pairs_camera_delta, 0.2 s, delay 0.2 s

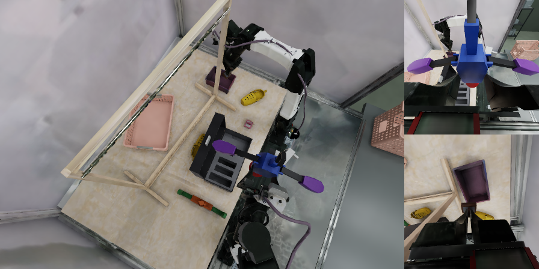R 126 -314 997, -32 17 93, 72 -60 35, 6. L 175 111 580, 40 -85 35, 92 38 -13, 62. Camera 1007, 0 -31 -95

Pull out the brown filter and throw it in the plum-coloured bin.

R: position x=-7 y=-10 z=+65 rotation rx=+6.9 ry=+8.6 rz=+7.7 grip=-6 | L: position x=+0 y=+0 z=+3 rotation rx=-0.4 ry=+0.3 rz=+0.1 grip=-40
